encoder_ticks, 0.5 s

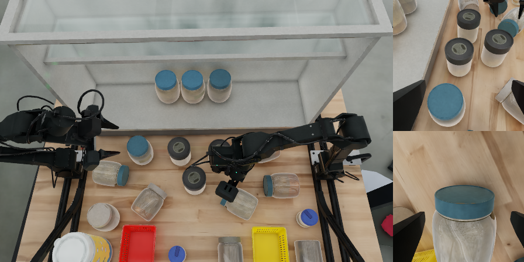R joints 4 101 71 -49 -17 35, -74 -113 100, -30 17 -94, 82 -47 -34, 79. L joints 6 36 50 -53 -3 -3, 28 247 263, 13 -77 -62, -99 -17 0, 79. Camera -300 -21 1051, 41 3 -91, 1 -100 -2
2091,3192,2854,1485,1859,2448,79,2118,2458,2615,1451,2014,2017,79

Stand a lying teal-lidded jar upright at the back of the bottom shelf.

2115,3243,2813,1585,1863,2473,80,2118,2458,2615,1450,2015,2017,80
